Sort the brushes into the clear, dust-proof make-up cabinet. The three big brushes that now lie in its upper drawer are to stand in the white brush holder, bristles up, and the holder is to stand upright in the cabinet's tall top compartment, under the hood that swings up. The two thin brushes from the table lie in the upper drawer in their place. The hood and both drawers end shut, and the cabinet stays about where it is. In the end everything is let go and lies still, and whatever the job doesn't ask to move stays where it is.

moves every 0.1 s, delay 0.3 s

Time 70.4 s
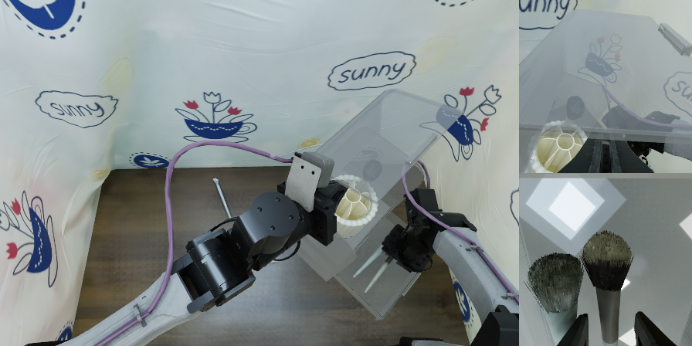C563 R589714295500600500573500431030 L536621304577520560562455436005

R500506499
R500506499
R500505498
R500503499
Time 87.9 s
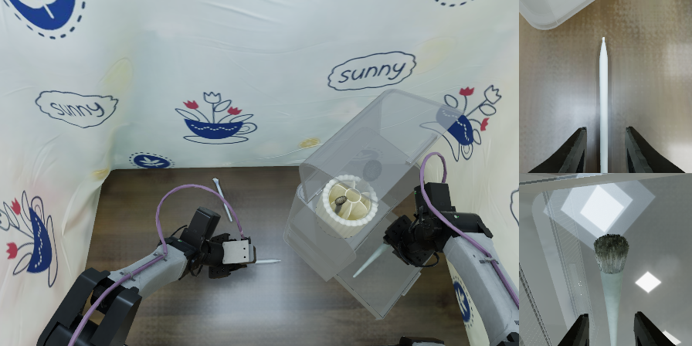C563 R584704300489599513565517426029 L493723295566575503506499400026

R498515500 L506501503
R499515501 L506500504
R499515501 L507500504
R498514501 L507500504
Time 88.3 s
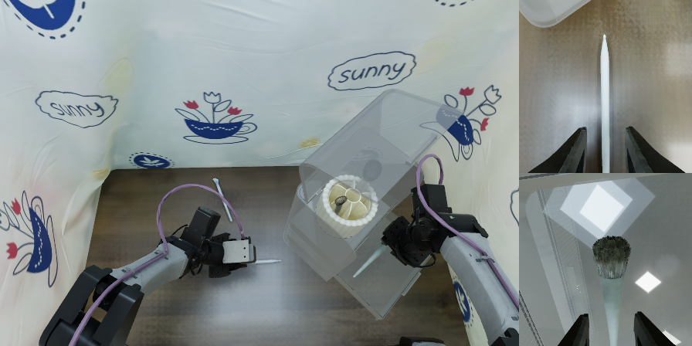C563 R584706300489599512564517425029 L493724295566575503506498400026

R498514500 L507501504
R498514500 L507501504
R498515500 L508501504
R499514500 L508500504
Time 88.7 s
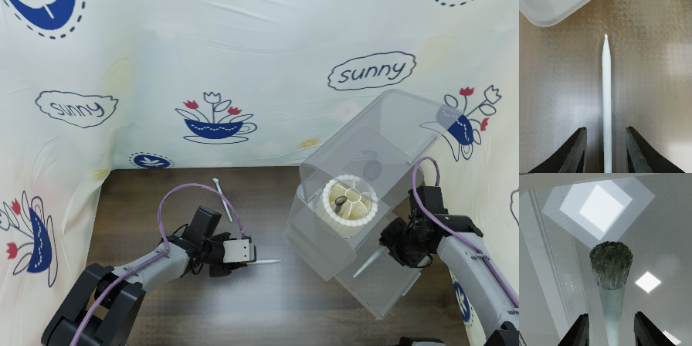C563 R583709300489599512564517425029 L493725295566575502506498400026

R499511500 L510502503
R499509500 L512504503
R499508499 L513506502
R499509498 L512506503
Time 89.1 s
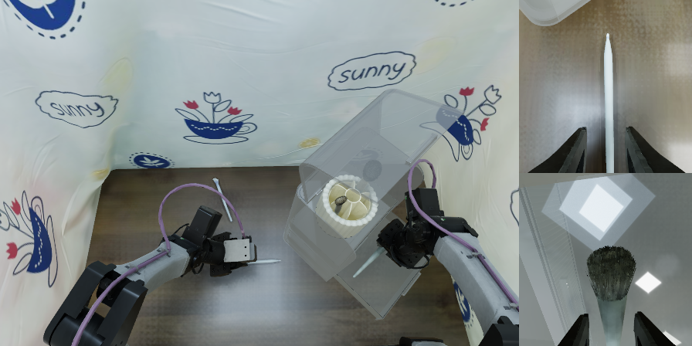C563 R583712300489599512564517425029 L493725296566575503506499400026

R499509497 L512505504
R499509498 L512506504
R498508498 L512506504
R498508498 L512507504
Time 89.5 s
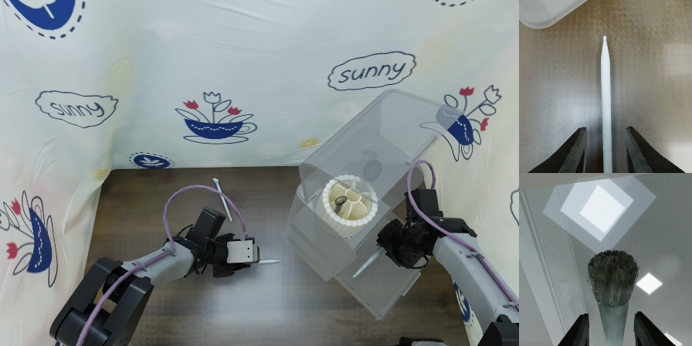C563 R583713301489599513564517425029 L495727295566575502505498400026

R498508497 L511507504
R499509496 L511507504
R499508497 L510506504
R499508497 L510506504
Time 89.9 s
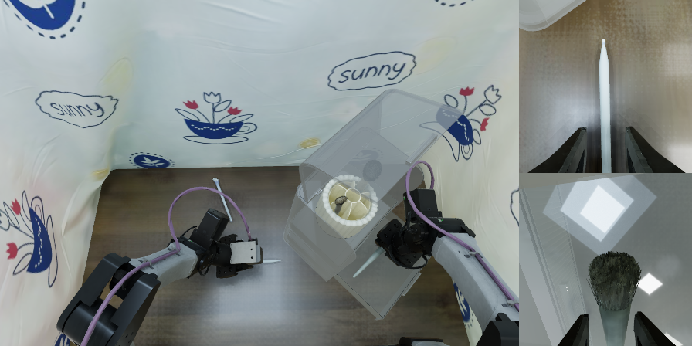C563 R583714301489598513564517426029 L497729295566575501504498400026

R499506498 L510507503
R499506497 L509507503
R499506497 L508505503
R499506497 L506503503
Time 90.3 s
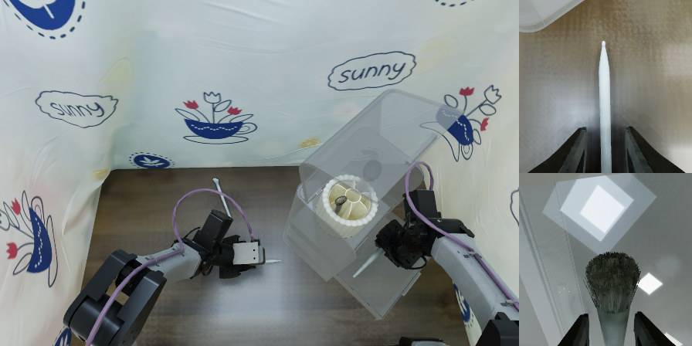C563 R583714301489598513564517425029 L499731295567575501504498400026

R500505498 L505503502
R500503499 L505503502
L505503502
L504503501
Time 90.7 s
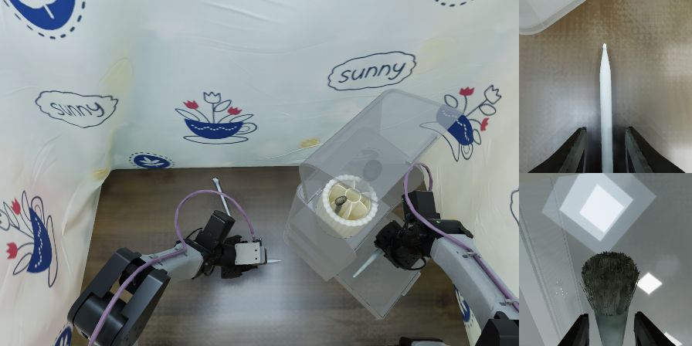C563 R583715300489599513564517425029 L500732295567574502505499400026

L501503500
L499503499
R500500500 L500500500500500500500
hold
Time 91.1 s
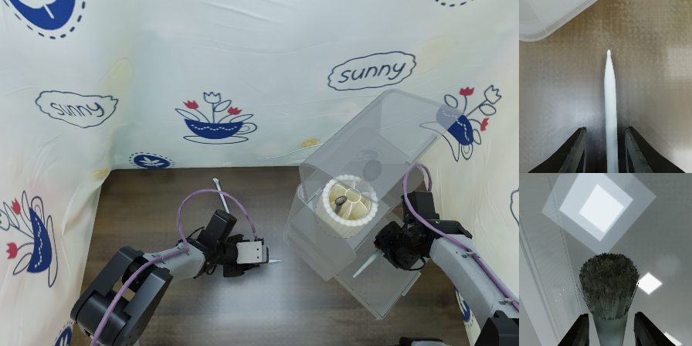C563 R583716300489599513564517425029 L501732296568574503504500400026

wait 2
R500500500500500500471 L500500500500500500474
R500500500500500500471 L500500500500500500474
R500500501500500500483 L500500500500500500490
R500500501500500500483 L500500500500500500495
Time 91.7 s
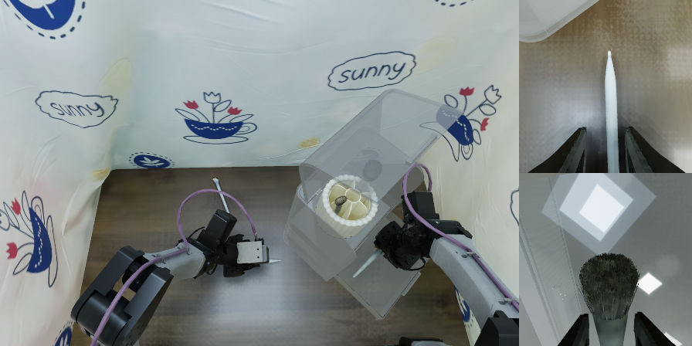C563 R583716300489599513564517425024 L502732297568574503504500400018

R500500501500500500483 L500500500500500500495
L500500500500500500495
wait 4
R502478497501499500490 L501480498
R504456494 L502460496499500502495
R504442492509495498490 L513449480498500506495
R502437488516491497490 L525444466499500510495
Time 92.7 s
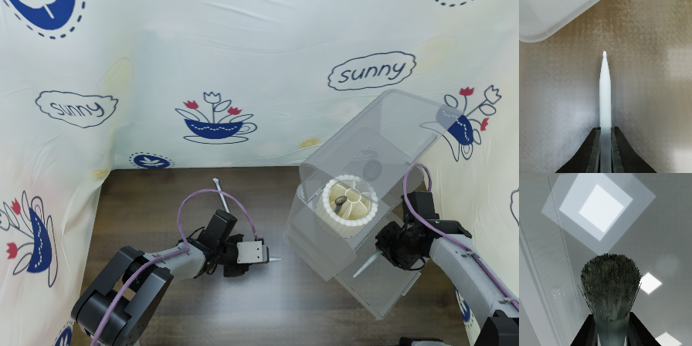C563 R583716300489599512564517425018 L502732297568574503504499400006

R501447480518488495490 L519463468498499509495
R499456480518486494490 L504485480496497508495
R498462482518485494490 L489499497496494506495
R497464483519484494490 L489499503498495503495
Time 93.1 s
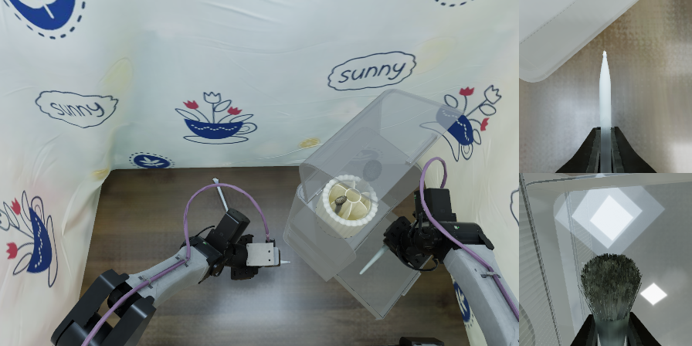C563 R583700300489596524568525431018 L509718290565576501500501400006

R497466483519483493490 L493496505500497501495
R496466484520483493490 L495494505
R495466485520482493490 L497494504
R494466486521482494490 L500493502
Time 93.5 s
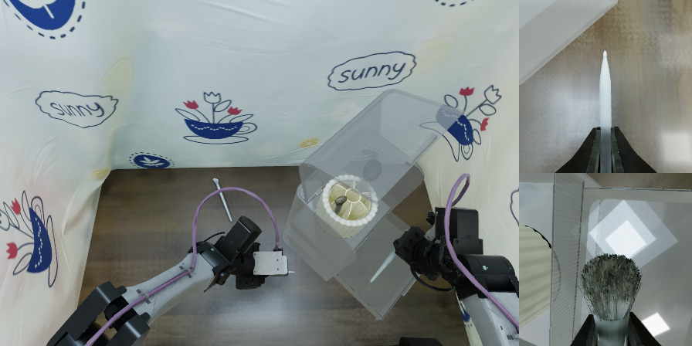C563 R583686295490590543577534446018 L509717286560580499502497400006

R493465487521482494490 L501493502
R493463487522482494490 L502494502
R493460488523482494490 L501497501
R492457489524482494490
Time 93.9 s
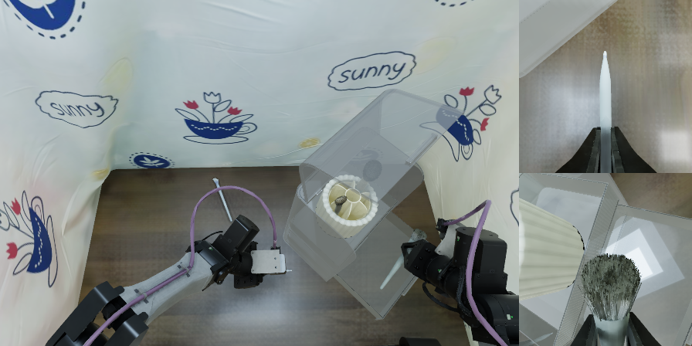C563 R582675291488579560586538467018 L508717287559581500504497400006

R490453490525481494490
R487450491527479494490
R485450492527479493490
R482450492528477493490
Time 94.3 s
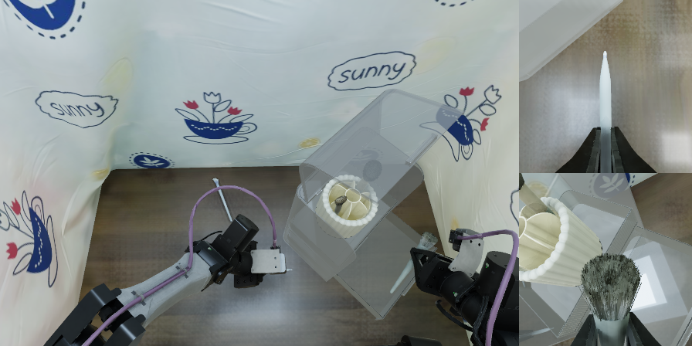C563 R582665287484566573591538486018 L508716287559581500504497400006

R478450493528476493490
R478449494529476492490
R473449497530474492490
R471448500530475491490
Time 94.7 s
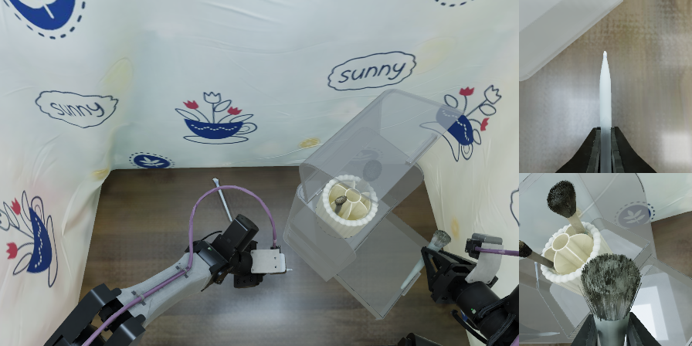C563 R582654285477550583594534505018 L508716287559581500504497400006

R472449507531476491490
R474447513532478491490
R473451520531480492490
R474456526528484493490
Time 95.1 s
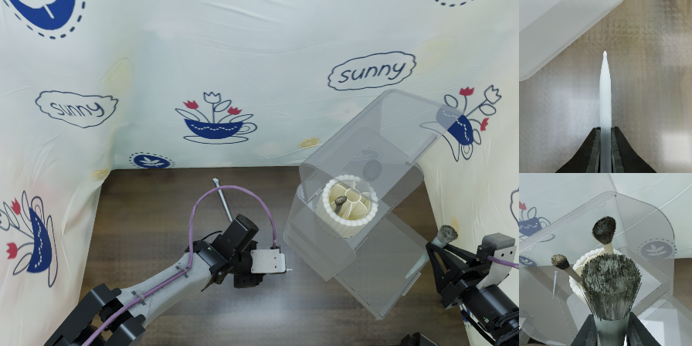C563 R578643286464533587592526528018 L508716287559581500504497400006

R481464524523490495490
R486472529519497496490
R486480533515501497490
R483485532513501498490
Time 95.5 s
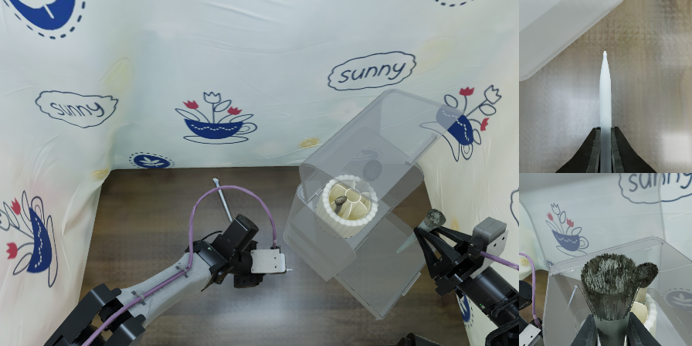C563 R568633291445515582583512554018 L508716287559581500504497400006

R486490534511503499490
R491491531511505500490
R491490526511504500490
R493488519511504501490
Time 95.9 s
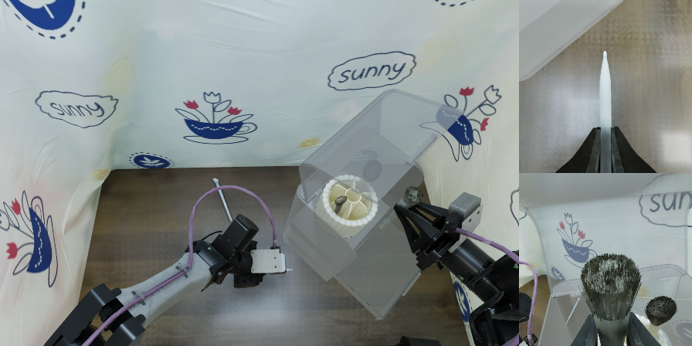C563 R561631301440511579580505560018 L508716287559581500504497400006

R497490511510503501490
R500494505509503501490
R501494501509502501490
R500495499508501501490
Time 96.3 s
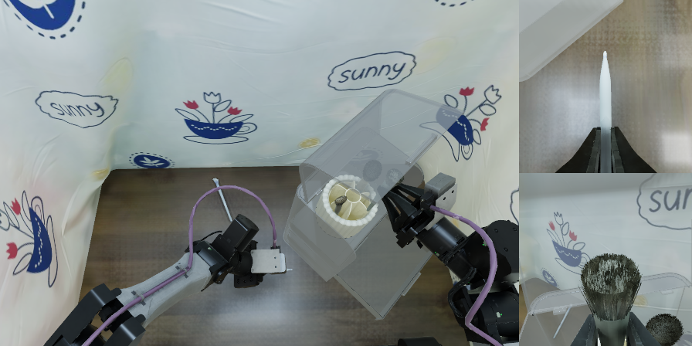C563 R557634310441510580581504559018 L508716287559580500504497400006

R499493498508500501490
R499493498508500501490
R498493498508500501490
R498493498507500501490
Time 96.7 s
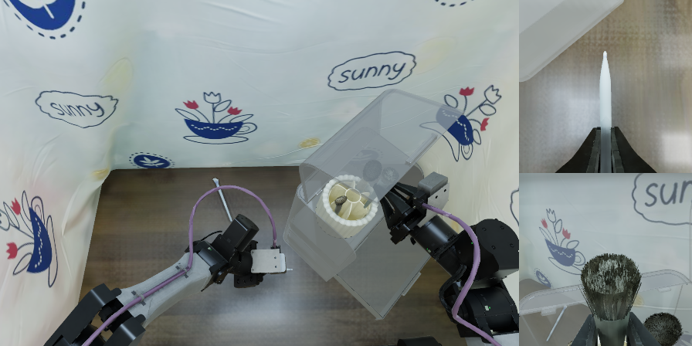C563 R557638312443510582582503557018 L508716287559580500504498400006

R499490497507499501490
R500488496507499502490
R500488496507499502490
R500489496506500501490
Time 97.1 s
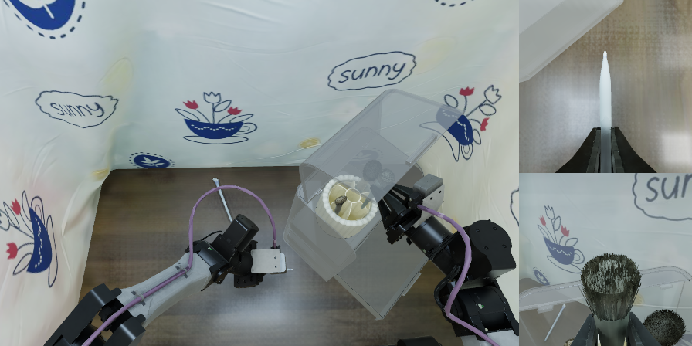C563 R556640313443509582582502557018 L508716287560580500504497400006

R500488496506500501490
R500487496506500501490
R500488496506500501490
R500492497504500501490
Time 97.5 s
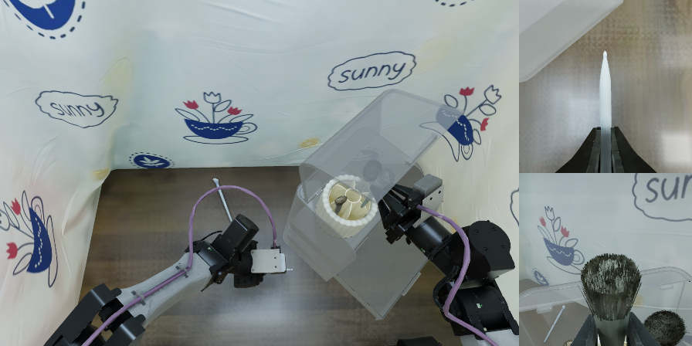C563 R556640313443508582582502557018 L508716287560580500504497400006

R500496499
hold
hold
hold
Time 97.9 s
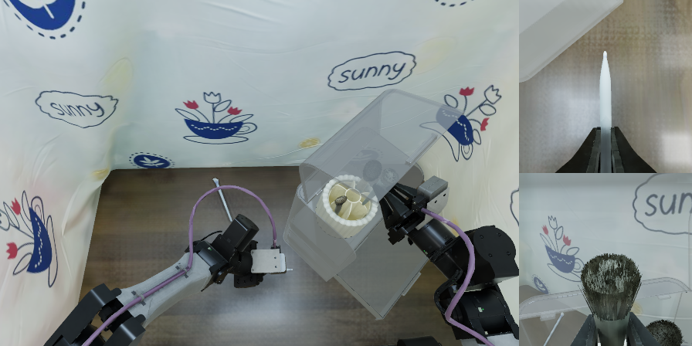C563 R556637312443503582582500557018 L508716287560580500504497400006

R500502500
R500502500
R499502500
R500502500
R500502500
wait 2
R500511500
R499520500
R499527499
R498524498
R499521499504500500490
